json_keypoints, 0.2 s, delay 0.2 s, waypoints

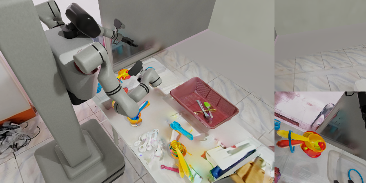R 356 -66 117, 32 72 -62, 86 7 51, 18. L 521 240 129, 80 -11 -59, -14 -99 -1, 63. Camera -220 -798 966, 41 55 -73, 80 -60 0
{"right": {"points": [318.0, -151.9, 191.7, 339.5, -67.3, 107.2, 372.4, -64.8, 126.7]}, "left": {"points": [425.1, 253.2, 199.0, 515.5, 199.1, 128.2, 527.4, 281.0, 129.2]}}

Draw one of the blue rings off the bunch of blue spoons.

{"right": {"points": [294.0, -134.1, 171.7, 315.3, -49.4, 87.1, 348.4, -46.9, 106.8]}}
